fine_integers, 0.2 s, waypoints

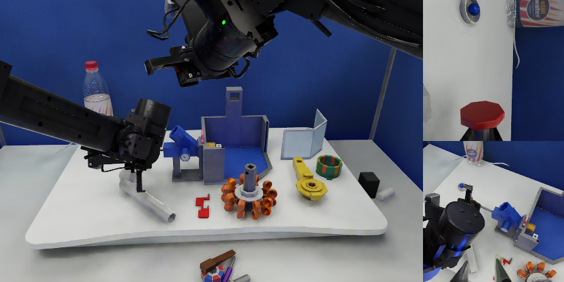R 293 29 305, 73 36 -58, 44 -90 0, 19. L 458 156 82, 84 24 -49, 50 0 87, 14. Camera -209 29 465, 88 -6 -48, -7 -100 0
29340,2898,30534,-25524,-5888,-13208,1915,45758,15646,8157,15206,17471,11460,1369

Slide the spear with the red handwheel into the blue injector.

29335,2894,30527,-25546,-5878,-13212,1966,45762,16825,8255,15233,17443,11530,0
